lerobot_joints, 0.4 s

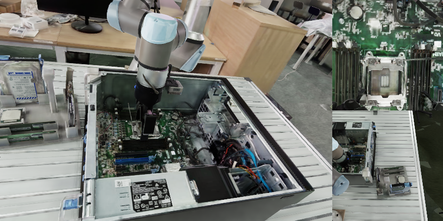R joints 53 -97 146 -144 -88 54, 349 -76 41, 10 -1 -99, 99 -1 10, 87. Camera 763 -214 491, -70 34 -63, 25 94 23
{"j1.pos": 53.4, "j2.pos": -96.8, "j3.pos": 145.7, "j4.pos": -144.4, "j5.pos": -87.5, "j6.pos": 54.5, "grip.pos": 100}

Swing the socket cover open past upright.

{"j1.pos": 53.2, "j2.pos": -95.3, "j3.pos": 146.4, "j4.pos": -146.5, "j5.pos": -87.5, "j6.pos": 54.3, "grip.pos": 100}
